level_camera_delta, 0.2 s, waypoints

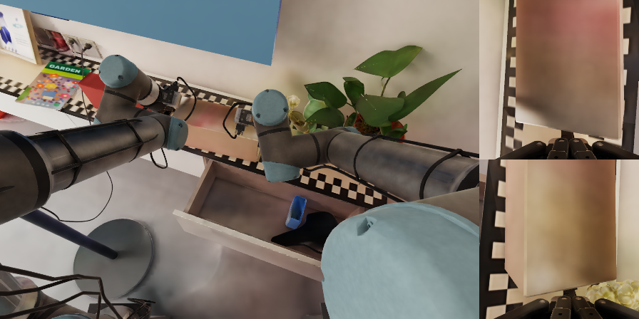R 93 647 501, 9 88 47, 24 -48 84, 0. L -228 649 593, 16 89 42, -24 45 -86, 0. Camera 1018, 1 85 52, 100 -1 0

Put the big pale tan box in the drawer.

R497503500499500500500 L505501499500500500501
